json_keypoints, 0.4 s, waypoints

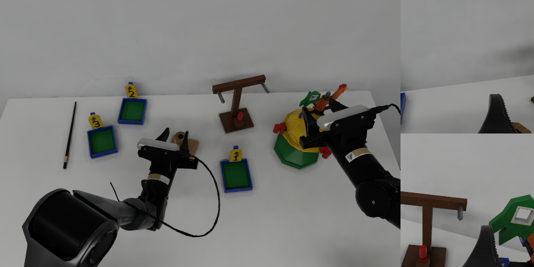R 385 -204 258, 96 18 -19, 21 -96 16, 54. L 409 109 131, 95 -27 -13, -28 -96 0, 44. Camera 18 67 782, 52 -2 -86, -4 -100 0
{"right": {"points": [269.1, -225.3, 281.4, 377.1, -168.1, 252.4, 392.7, -239.3, 264.0]}, "left": {"points": [294.4, 142.4, 146.2, 399.9, 78.8, 130.8, 417.6, 140.1, 130.8]}}

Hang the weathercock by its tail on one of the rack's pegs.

{"right": {"points": [265.0, -220.2, 271.9, 374.9, -163.7, 248.9, 389.4, -235.2, 263.2]}, "left": {"points": [294.8, 142.4, 146.2, 400.0, 78.1, 131.0, 418.1, 139.8, 131.3]}}
